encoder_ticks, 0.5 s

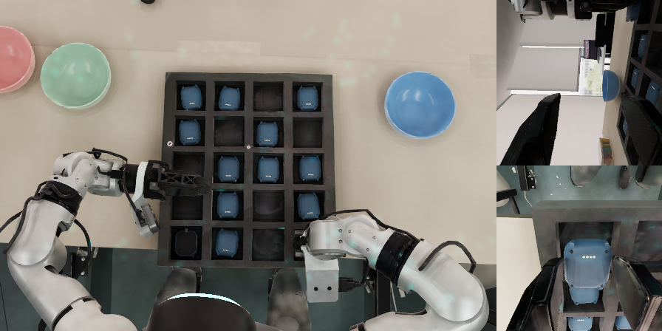R joints -106 -82 104 -34 -14 -31 57, 177 -143 70, 0 0 -100, -6 100 0, 38. L joints -66 60 -64 28 63 -68 59, 258 45 138, -3 -100 0, 0 0 -100, 48. Camera 102 -36 987, 22 1 -97, 6 -100 0
837,1114,3230,1657,1894,1695,2693,38,1293,2733,1315,2367,2763,1278,2721,48

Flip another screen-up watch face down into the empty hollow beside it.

864,1126,3237,1656,1860,1714,2675,25,1293,2733,1315,2367,2763,1278,2721,48
